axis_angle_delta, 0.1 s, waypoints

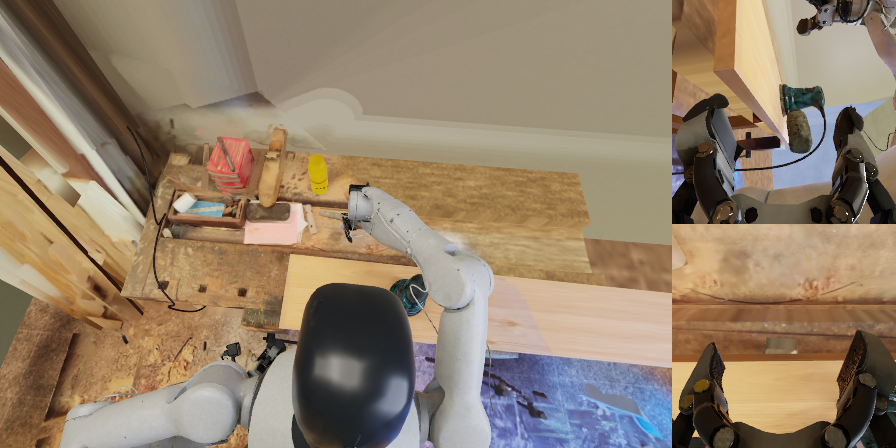R 519 -48 131, 18 0 -98, 3 -100 0, 104. L 137 176 98, 87 -48 0, -7 -13 99, 84. Camera 71 17 1153, 41 2 -91, 8 -100 2

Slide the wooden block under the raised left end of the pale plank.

right position: 0.0 0.0 0.0; rotation: 0.43 -0.76 0.49 0.1; gripper: 10.5
left position: -0.2 0.1 1.0; rotation: -0.71 0.71 -0.01 0.5; gripper: 8.5
